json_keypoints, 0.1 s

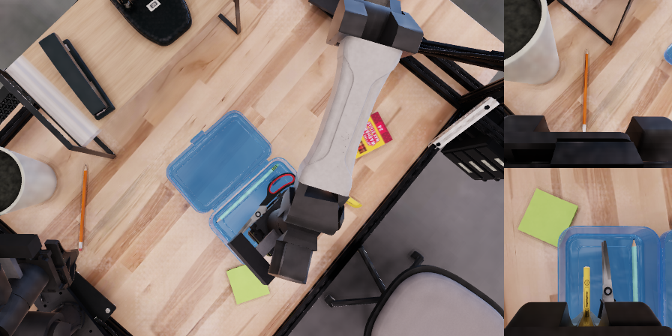R -200 22 40, 6 34 -94, 99 -14 1, 7. L 83 358 68, 35 -43 -83, -77 -63 0, 37. Camera -113 19 723, 3 -5 -100, -76 -64 1
{"right": {"points": [-207.2, -18.7, 152.5, -213.7, 24.3, 39.9, -186.9, 20.6, 40.2]}, "left": {"points": [40.2, 409.8, 167.8, 60.5, 340.1, 68.1, 104.5, 376.1, 68.1]}}

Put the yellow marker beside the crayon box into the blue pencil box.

{"right": {"points": [-209.2, -21.3, 152.2, -214.8, 20.0, 39.2, -195.0, 17.6, 39.1]}, "left": {"points": [39.6, 410.6, 164.5, 59.3, 341.4, 64.3, 103.6, 377.7, 64.3]}}
